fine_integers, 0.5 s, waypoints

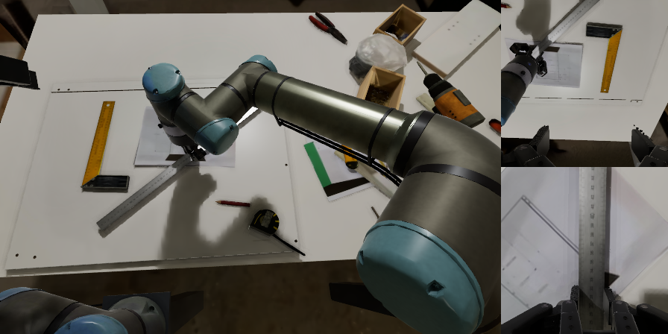R 446 271 47, 0 0 -100, -76 -65 0, 29. L 372 461 448, 52 -1 -86, -1 100 -2, 88. Camera 106 140 757, 38 -5 -92, -5 -100 3
44593,27065,4678,-28484,13177,-36,2884,37235,46120,44828,-205,25987,-208,8759

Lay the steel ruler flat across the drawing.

44416,27135,3524,-28515,13185,85,4833,37236,46119,44831,-205,25987,-208,8760
